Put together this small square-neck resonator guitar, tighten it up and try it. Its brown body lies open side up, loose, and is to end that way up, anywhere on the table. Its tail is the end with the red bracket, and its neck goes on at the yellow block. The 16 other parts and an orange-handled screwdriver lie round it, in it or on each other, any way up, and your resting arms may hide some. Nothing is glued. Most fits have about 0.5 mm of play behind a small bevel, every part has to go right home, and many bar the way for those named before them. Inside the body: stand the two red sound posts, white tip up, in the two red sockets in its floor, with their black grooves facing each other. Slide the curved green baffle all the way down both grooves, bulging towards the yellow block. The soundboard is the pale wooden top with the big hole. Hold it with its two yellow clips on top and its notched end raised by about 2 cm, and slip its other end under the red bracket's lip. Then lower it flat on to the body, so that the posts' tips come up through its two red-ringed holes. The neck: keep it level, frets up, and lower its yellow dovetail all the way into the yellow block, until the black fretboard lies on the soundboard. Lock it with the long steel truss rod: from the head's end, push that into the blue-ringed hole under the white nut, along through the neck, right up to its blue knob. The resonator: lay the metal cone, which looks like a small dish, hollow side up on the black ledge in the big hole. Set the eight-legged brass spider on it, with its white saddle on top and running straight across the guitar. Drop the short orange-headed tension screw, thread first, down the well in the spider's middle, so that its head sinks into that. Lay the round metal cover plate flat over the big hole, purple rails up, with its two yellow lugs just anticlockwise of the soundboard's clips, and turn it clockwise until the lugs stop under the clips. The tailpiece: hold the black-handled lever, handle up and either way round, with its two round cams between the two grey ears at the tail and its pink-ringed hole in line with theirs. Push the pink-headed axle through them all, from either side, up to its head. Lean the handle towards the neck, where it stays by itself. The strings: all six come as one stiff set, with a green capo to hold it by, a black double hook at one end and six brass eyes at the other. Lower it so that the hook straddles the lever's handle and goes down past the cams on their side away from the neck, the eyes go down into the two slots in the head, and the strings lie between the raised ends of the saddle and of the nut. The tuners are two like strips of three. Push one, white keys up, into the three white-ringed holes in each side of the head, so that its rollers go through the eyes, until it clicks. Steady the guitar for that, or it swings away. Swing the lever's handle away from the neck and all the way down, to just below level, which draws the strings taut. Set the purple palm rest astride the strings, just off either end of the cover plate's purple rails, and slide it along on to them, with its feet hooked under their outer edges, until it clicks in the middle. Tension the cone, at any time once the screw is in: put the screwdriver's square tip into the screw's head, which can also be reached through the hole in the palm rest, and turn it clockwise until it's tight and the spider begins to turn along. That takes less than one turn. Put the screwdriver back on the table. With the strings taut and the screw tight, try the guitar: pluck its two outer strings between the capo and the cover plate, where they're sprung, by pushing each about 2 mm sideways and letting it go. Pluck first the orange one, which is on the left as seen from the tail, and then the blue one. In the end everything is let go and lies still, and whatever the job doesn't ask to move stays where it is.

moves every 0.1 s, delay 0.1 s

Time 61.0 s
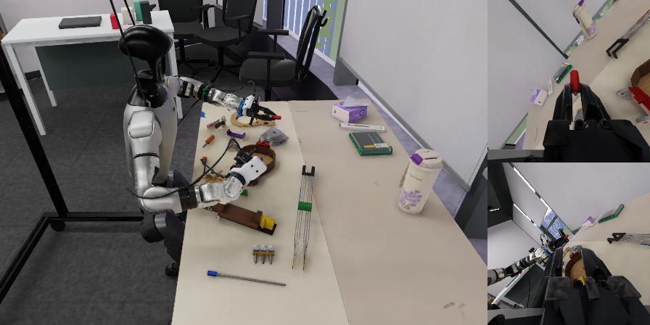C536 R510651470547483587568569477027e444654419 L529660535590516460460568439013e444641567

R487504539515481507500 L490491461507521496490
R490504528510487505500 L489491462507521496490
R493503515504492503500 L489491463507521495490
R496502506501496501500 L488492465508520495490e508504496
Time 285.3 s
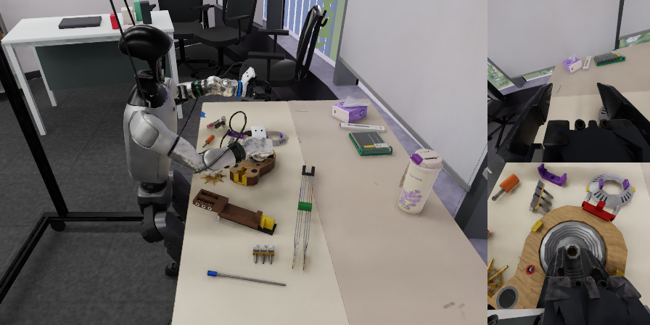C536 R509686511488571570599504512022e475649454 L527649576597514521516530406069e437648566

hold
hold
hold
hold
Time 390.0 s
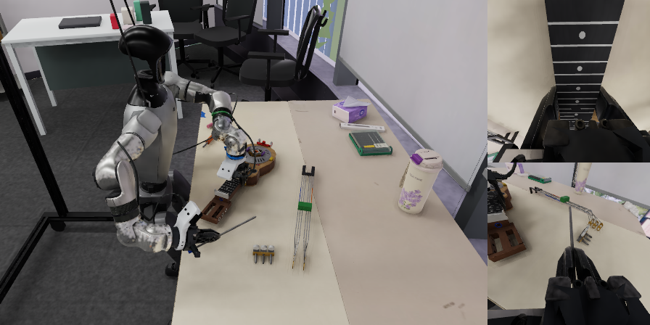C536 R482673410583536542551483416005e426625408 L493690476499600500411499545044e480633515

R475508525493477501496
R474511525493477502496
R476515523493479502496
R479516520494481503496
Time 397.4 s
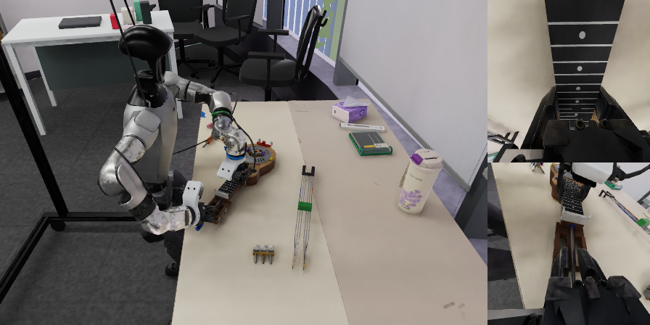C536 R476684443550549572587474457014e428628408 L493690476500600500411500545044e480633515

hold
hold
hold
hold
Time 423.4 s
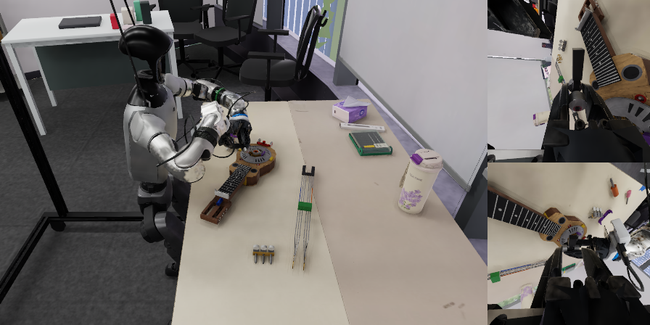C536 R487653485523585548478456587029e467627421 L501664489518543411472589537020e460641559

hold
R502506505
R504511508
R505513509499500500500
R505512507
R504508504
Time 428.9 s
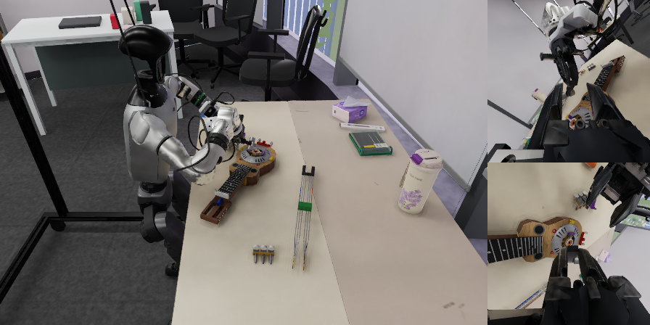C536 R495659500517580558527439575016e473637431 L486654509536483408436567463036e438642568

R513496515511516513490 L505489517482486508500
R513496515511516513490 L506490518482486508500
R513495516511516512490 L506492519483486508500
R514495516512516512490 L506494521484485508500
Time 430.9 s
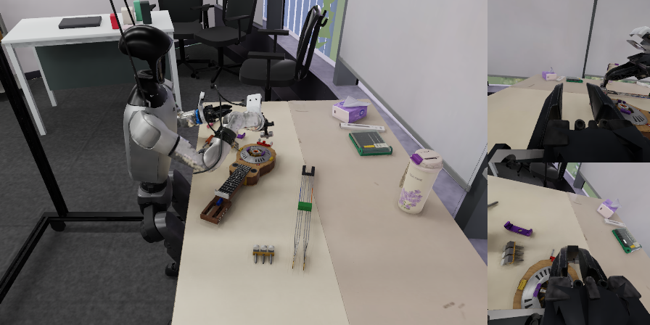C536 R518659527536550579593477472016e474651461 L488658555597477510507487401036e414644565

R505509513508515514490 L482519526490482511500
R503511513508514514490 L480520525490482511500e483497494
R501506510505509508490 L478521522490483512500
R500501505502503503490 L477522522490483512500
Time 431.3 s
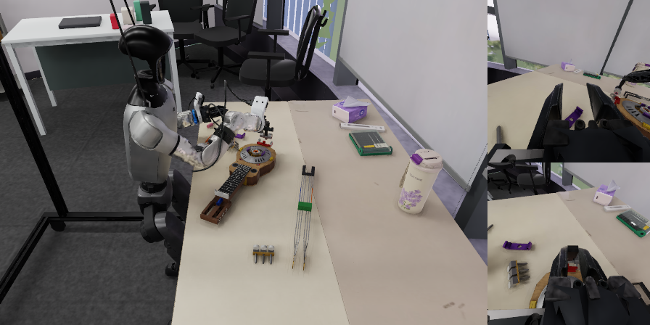C536 R520663530540550577589497455016e471652467 L482665565594491534532478408036e410643564

R498497504 L477522518490483512500
R497496505 L475523516490483513500
R497495505500498497490 L474524512489484514500
R497495505500498497490 L474524509489484514500
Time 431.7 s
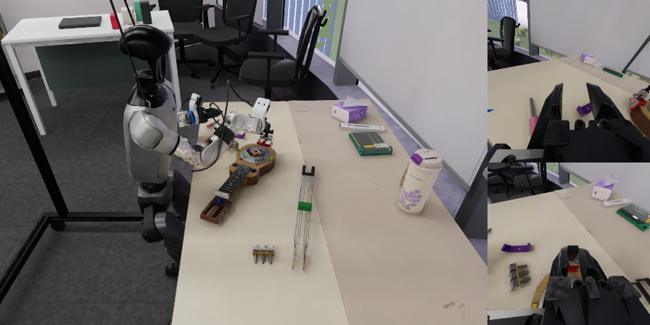C536 R521664530541551576589498454016e471653468 L474671572584507553553473419036e406642563

R497495505500498497490 L474525505489484514500
R498496504 L473526501489485515500
R499497503 L481519498492491511500
R499498501 L483517494492492511500
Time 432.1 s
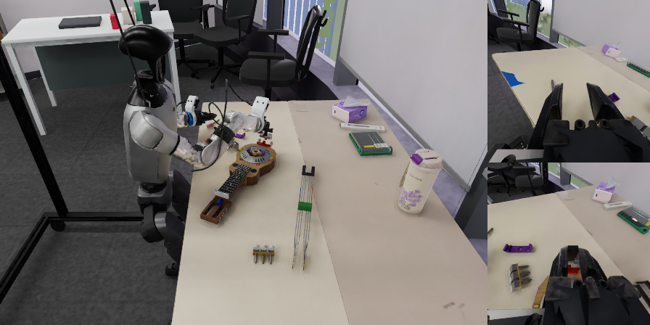C536 R520663531541550577589496455016e471653468 L467678575571524566570473434036e404642562

L483517492492493511500
L483518490491493512500
L485516489492494511500
L487513489493496510500
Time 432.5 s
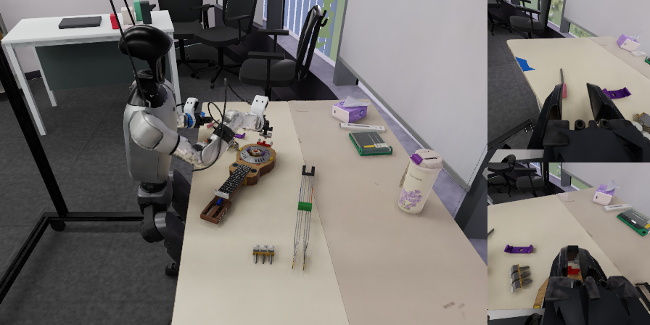C536 R520662531541549577589496456016e471652468 L463682574562536570579475443036e404642561

R500502499 L489511489495497508500
L491510490495498507500e494502494
L491510490495498507500
L492508490495498507500
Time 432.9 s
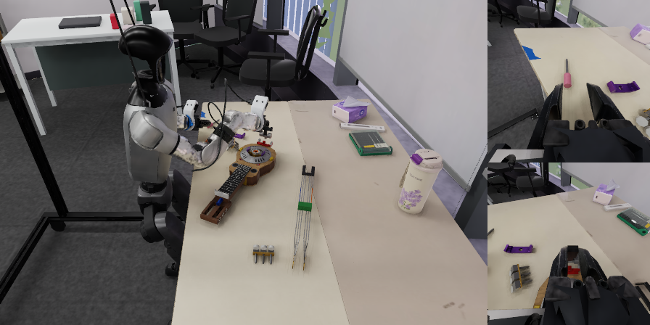C536 R520662531541549577589496455016e471652468 L461685571556544571583478449036e403643560

L492507491496499506500
L494505493497500504500
L495504494498500503500
L496503495
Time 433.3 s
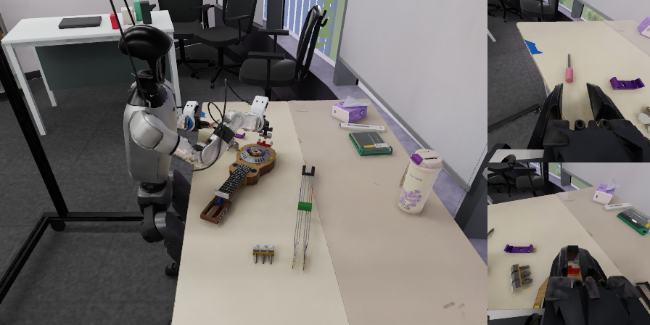C536 R520663531541550577589496455016e471653468 L460686571552547571585479451036e403644559

L496503495
L496502495
L496502495
L497502496
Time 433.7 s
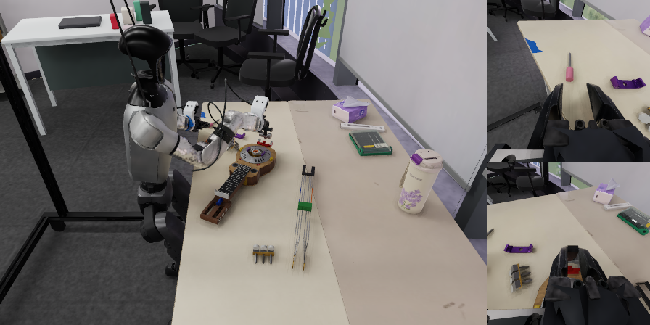C536 R520663531541550577589496455016e471653468 L460686570552549570585480451036e403644559

L498501498
hold
hold
hold
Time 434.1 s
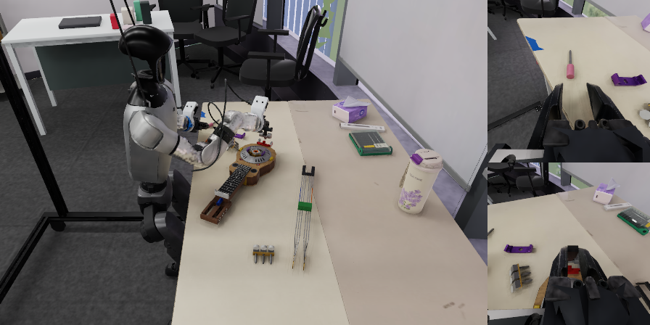C536 R520663531541550577589496455016e471653468 L460687569552549570585480451036e402643559

hold
L502502508497501495500
L504504515495501491500
L502505518495499492500
L503505516497498494500
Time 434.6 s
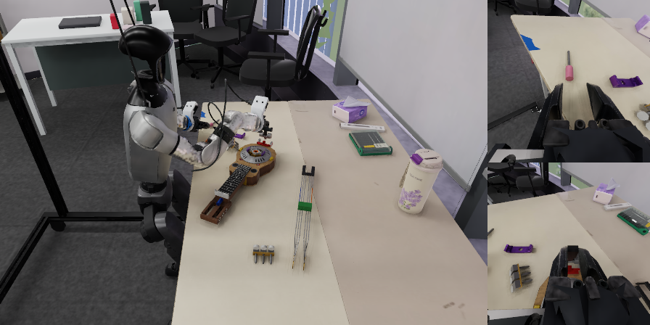C536 R520663531541550577589496455016e471653468 L461687572557548566582472450036e403642560

L504505514498498497500
L504505513
L505504511
L503503508500499498500
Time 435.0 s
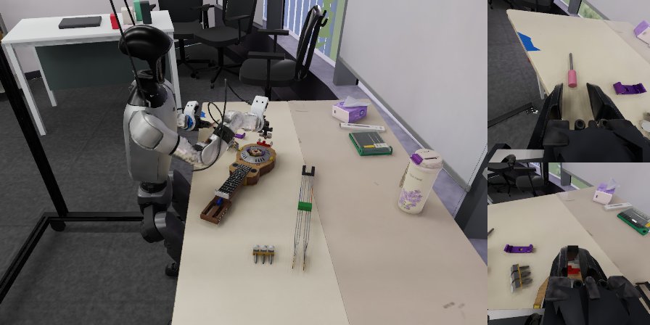C536 R520663531541550577589496455016e471653468 L462689575558548566581470451036e404642561

L504502508
L504503509
L505503509
L504503509
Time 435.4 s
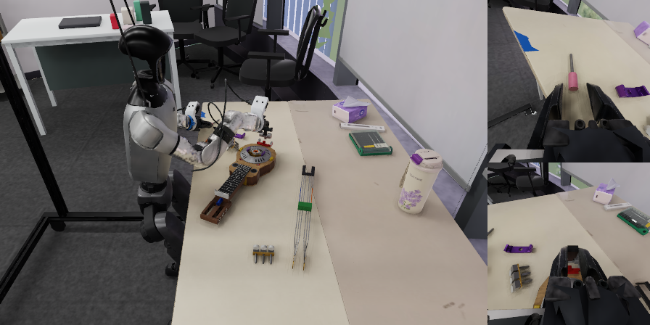C536 R520663531541550577589496455016e471653468 L463690577559548565581468450036e404642561

L503501506
L501501505
L501500504
L501500504
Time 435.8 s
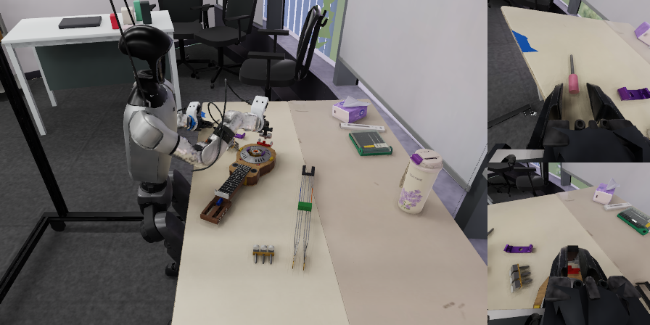C536 R520663531541550577589496455016e471653468 L464691577559548565581468450036e405643561

L501500503
L501500503
L500500503
hold
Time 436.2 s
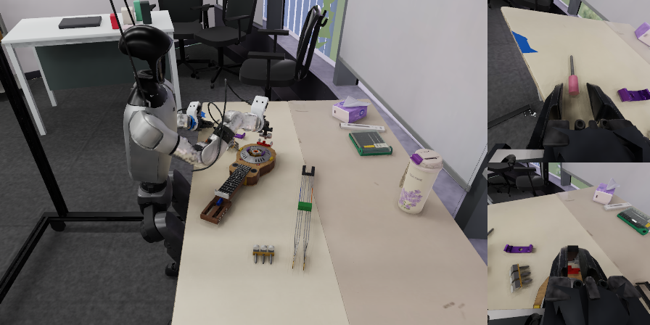C536 R520663531541550577589496455016e471653468 L464691578558547566581468451036e405643561

hold
hold
hold
L500500500500500500464
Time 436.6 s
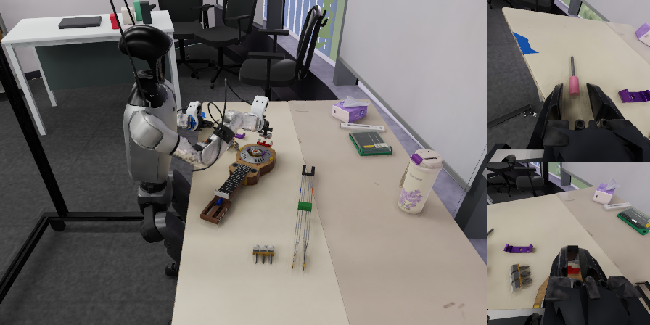C536 R520663531541550577589496455016e471653468 L464691578558547566581468451036e405643561

L500500500500500500464
L500499499500500500477
L500499500500500500485
L501499499500500500485
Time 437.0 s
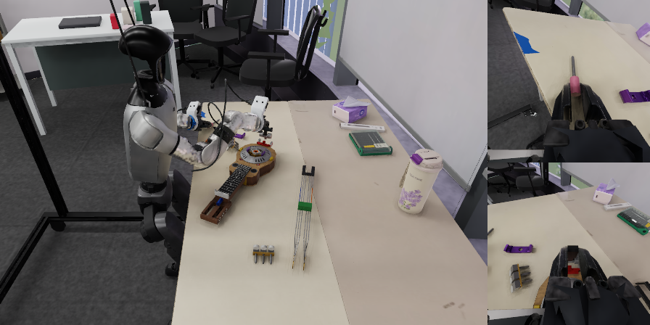C536 R520663531541550577589496455016e471653468 L464691579558548566582469451015e405643561

L501499499500500500485
hold
hold
hold
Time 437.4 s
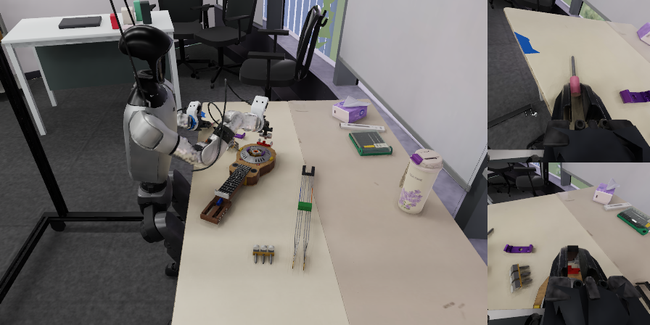C536 R520663531541550577589496455016e471653468 L464691578558548566582469451015e405643562

hold
hold
L505490499501503500490
L511481497501506501490
L521479494503513502490
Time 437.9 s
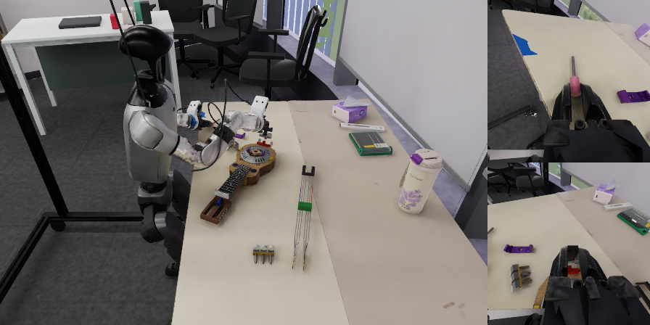C536 R520663531541550577589496455016e471653468 L466687578560547565580470448015e407641563

L527484490503516503490
L530490488503519503490
L531491485503520502490
L529492483503520502490
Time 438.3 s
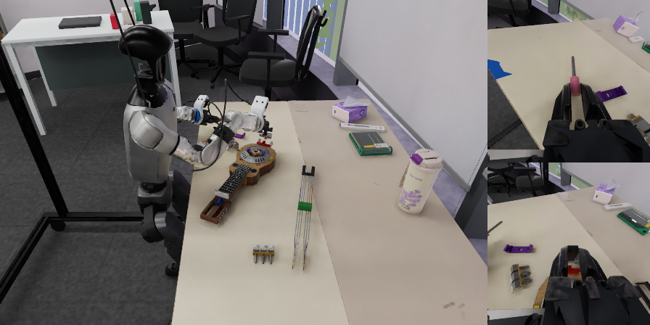C536 R520663531541550577589496455016e471653468 L476682574572546552567475430015e412635568

L528492482504520502490
L526493480504521501490
L524493480504521501490
L522494479504521500490
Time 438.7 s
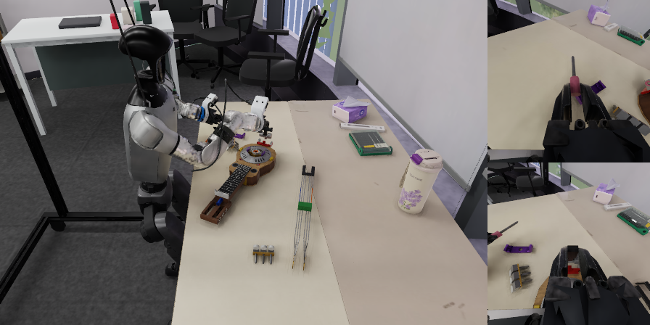C536 R520663531541550577589496455016e471653468 L485679567583544534546480414015e418631570

L521494479504521500490
L519495479504520500490
L517496480505520500490
L514498480505520500490
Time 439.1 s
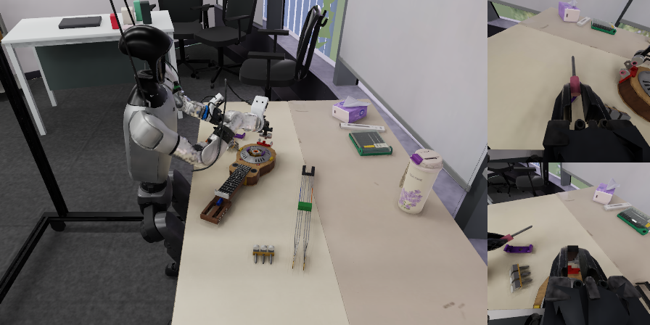C536 R520663531541550577589496455016e471653468 L492677558589543514522484404015e422628571

L512498481506521500490
L510499481506522500490
L509500482506521500490
L507502483506521500490
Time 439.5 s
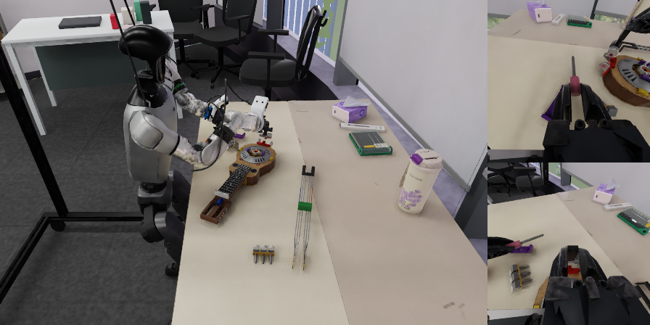C536 R520663531541550577589496455016e471653468 L496677551590542493496490401015e425626572

L506504484506521501490
L503503491505514501490
L501505494505512501490
L501505494504512501490
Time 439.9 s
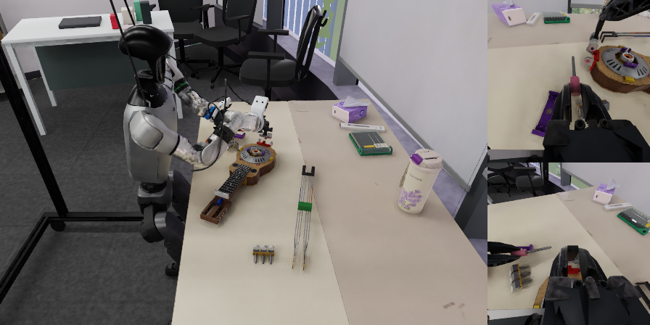C536 R520663531541550577589496455016e471653468 L497678545587544477476495403015e427626572

L502505494504512501490
L500505495504511501490
L499506497504510501490
L500506497503510501490
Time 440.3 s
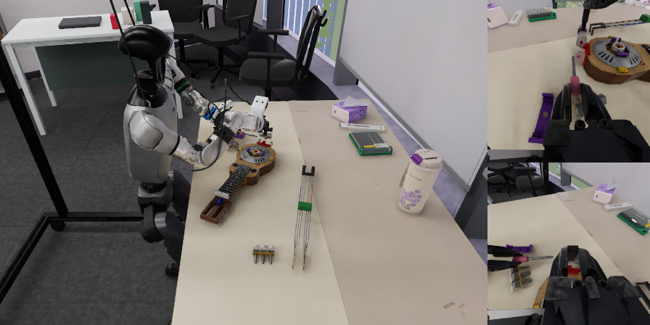C536 R520663531541550577589496455016e471653468 L496680542581547466462499408015e428626572

L500506497503509501490
L501504499502506501490
L501501501501503501490
L503499503
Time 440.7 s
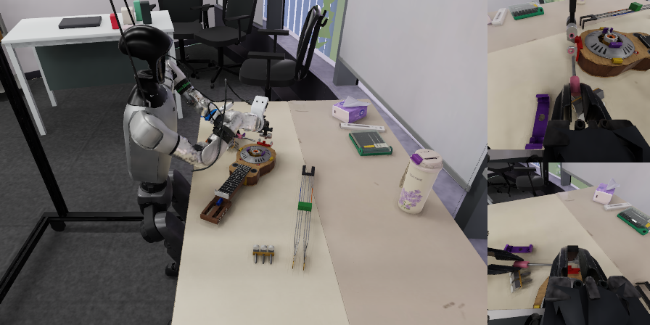C536 R520663531541550577589496455016e471653468 L495682541577549459454500411015e428627572

L503498503
L504498504
L504497503
L504498503
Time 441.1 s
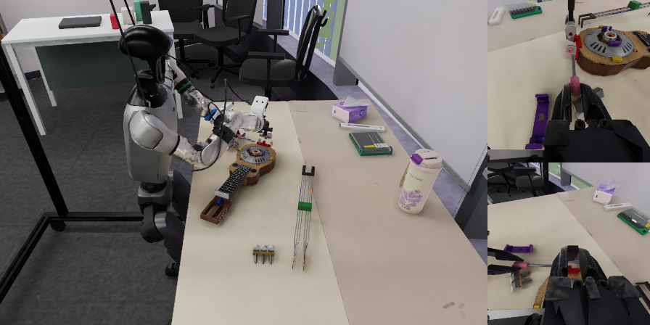C536 R520663531541550577589496455016e471653468 L495682541577549459453500412015e428627572

L502498502
L502499501
hold
hold
